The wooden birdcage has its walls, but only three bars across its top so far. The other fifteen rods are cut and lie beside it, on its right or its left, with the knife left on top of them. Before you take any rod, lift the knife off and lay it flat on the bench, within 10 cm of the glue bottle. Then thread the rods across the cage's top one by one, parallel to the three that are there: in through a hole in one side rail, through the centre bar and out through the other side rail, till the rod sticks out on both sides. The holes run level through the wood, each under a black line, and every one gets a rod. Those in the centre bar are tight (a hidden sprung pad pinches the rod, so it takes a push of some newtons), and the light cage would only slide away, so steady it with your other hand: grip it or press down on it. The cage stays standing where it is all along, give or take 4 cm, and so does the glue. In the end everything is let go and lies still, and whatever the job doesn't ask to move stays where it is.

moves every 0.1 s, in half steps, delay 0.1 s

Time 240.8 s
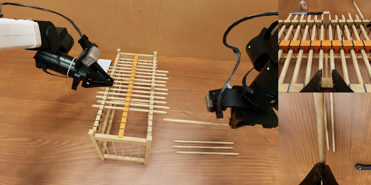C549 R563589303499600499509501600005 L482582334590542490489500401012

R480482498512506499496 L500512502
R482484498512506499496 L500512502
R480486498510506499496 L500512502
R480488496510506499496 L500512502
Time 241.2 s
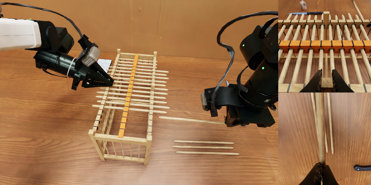C549 R561588304500600501511499599005 L482582334590542490489500401012

R486488495508506499496 L500512502
R491488495508504499496 L500512502
R493488495508504499496 L500512502
R493488495508502499496 L500512502
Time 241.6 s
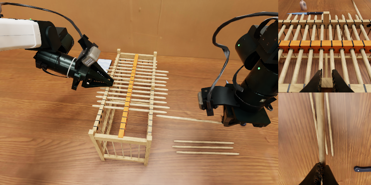C549 R559588304500600502512499599005 L482582334590542490489500401012

R493488495508502499496 L500512502
R495488494508500499496 L500512502
R498490496506500499496 L500512502
R498494496 L500512502
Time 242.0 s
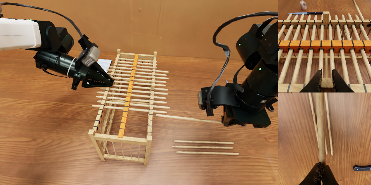C549 R559587304500600505513495599005 L482582334590542490489500401012

L500512502
L500512502
L500512502
L500512502
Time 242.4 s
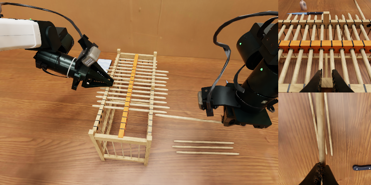C549 R558587303500600505513495599005 L482582334590542490489500401012

L500512502
R498500500 L500512502
R494500501500498500496 L500512502
R488500501500494500496 L500512502
R482500500500492500496 L500512502
R480500500 L500512502
R478500500500500500496 L500512502
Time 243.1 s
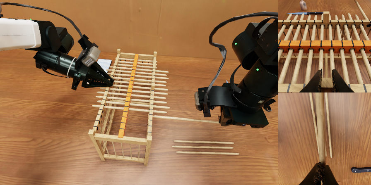C549 R556587304500600505510495599005 L482582334590542490489500401012

R470502503 L500512502
R462504503 L500512502
R456504506 L500512502
R454506506498502500496 L500512502
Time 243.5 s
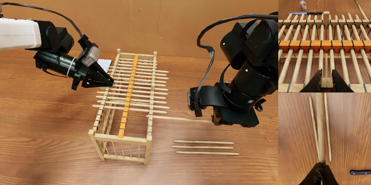C549 R551587304501600506510494599005 L482582334590542490489500401012

R452506506 L500512502
R455508508 L500512502
R469506509 L500512502
R473504509 L500512502
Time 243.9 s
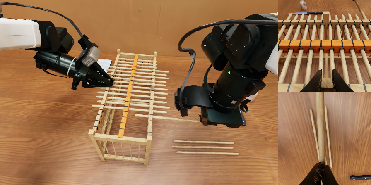C549 R544587304501600507511493599005 L482582334590542490489500401012

R473502509 L500512502
R473502511 L500512502
R481502510 L500512502
R483502510 L500512502
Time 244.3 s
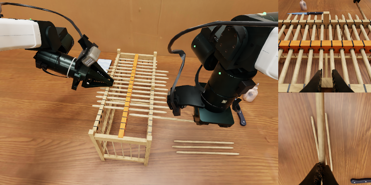C549 R541587304501600506512494599005 L482582334590542490489500401012

R481502510 L500512502
R479502510 L500512502
R477502510 L500512502
R483502510 L500512502
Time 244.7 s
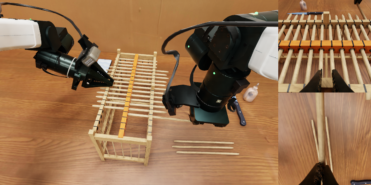C549 R538587305501600506512494599005 L482582334590542490489500401012

R489502509 L500512502
R493502509 L500512502
R493502509 L500512502
R491502509 L500512502
R491502509 L500512502
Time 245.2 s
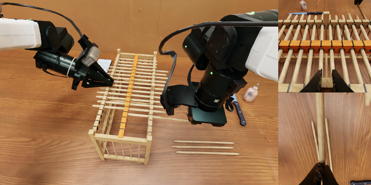C549 R537587305501600506512494599005 L482582334590542490489500401012

R495502507 L500512502
R496502504 L500512502
R498500504 L500512502
L500512502
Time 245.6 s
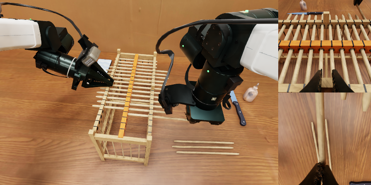C549 R537588305501600505511495599004 L482582334590542490489500401012

L500512502
L500512502
L500512502
L500512502
R490500501 L500512502
R482502502500498502496 L500512502
R468502501 L500512502
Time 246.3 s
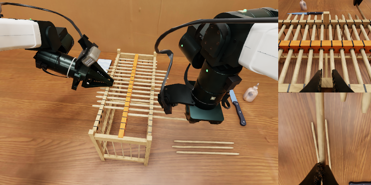C549 R536588306502600505509495599005 L482582334590542490489500401012

R458502500500500504496 L500512502
R448502501 L500512502
R444502501499502506496 L500512502
R442500501499502506496 L500512502
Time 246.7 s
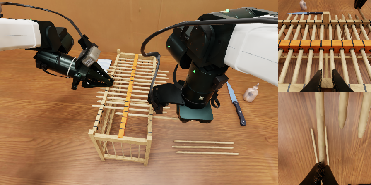C549 R530588307503600506509494599005 L482582334590542490489500401012

R440500501499502508496 L500512502
R438500504499502508496 L500512502
R438500504499502508496 L500512502
R436500504499502508496 L500512502
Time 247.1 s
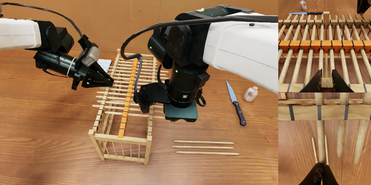C549 R523588307504600505509494599005 L482582334590542490489500401012

R434500504499502510496 L500512502
R438502504499502510496 L500512502
R444502505499500512496 L500512502
R458502504499500512496 L500512502
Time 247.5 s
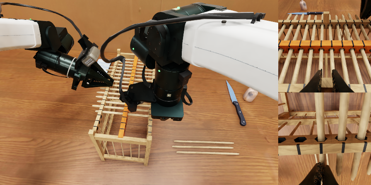C549 R517588307505600505509494599005 L482582334590542490489500401012

R466502503499500512496 L500512502
R486500501499500510514 L500512502
R502500500499500510510 L500512502
R534500495499500508506 L500512502
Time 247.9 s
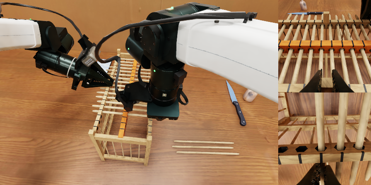C549 R514588308502600506509494599015 L482582334590542490489500401012

R571498489 L500512502
R589494484500500498500 L500512502
R591498488 L500512502
R594510491 L500512502
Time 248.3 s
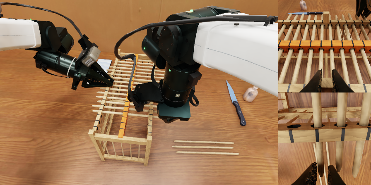C549 R526589308501600504511496599014 L482582334590542490489500401012

R596522491500494498500 L500512502
R593528489500492498500 L500512502
R589532490500490498500 L500512502
R585532490500490498500 L500512502
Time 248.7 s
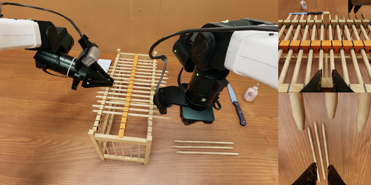C549 R540595308502600504511496599014 L482582334590542490489500401012

R585534488500490500500 L500512502
R585534488500490500500 L500512502
R583534486498490500500 L500512502
R581534487498488500500 L500512502
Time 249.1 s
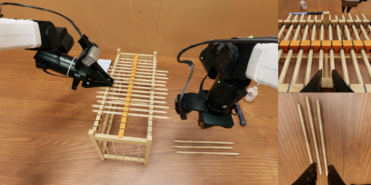C549 R554601310503600504510496599014 L482582334590542490489500401012

R579538487498488502500 L500512502
R579542485496490502500 L500512502
R577546483494490501500 L500512502
R577550481494488501500 L500512502
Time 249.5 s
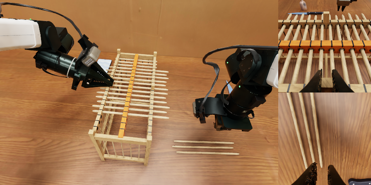C549 R566606311502600505508495599014 L482582334590542490489500401012

R573548481494488503500 L500512502
R548534480492490503500 L500512502
R530540479494492503500 L500512502
R522544482496494502500 L500512502
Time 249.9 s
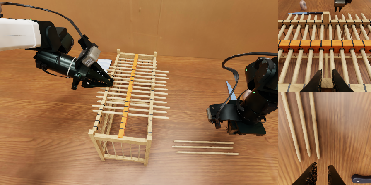C549 R575612311503600505505495600014 L482582334590542490489500401012

R520548478494496503500 L500512502
R520544474492498503500 L500512502
R516536476494498503500 L500512502
R512530477494500503500 L500512502
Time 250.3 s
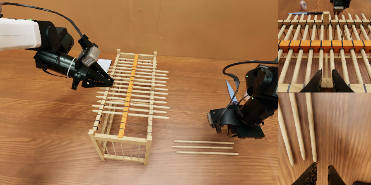C549 R578618311503600504503496600014 L482582334590542490489500401012

R506526477494500505500 L500512502
R504524478 L500512502
R502524478 L500512502
R502526478 L500512502
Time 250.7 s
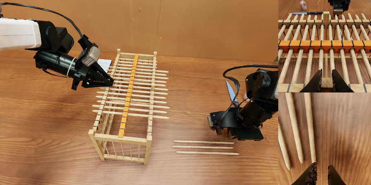C549 R579621311502600504502496600014 L482582334590542490489500401012

R502526478 L500512502
R502520478 L500512502
R500514476 L500512502
R500508478 L500512502
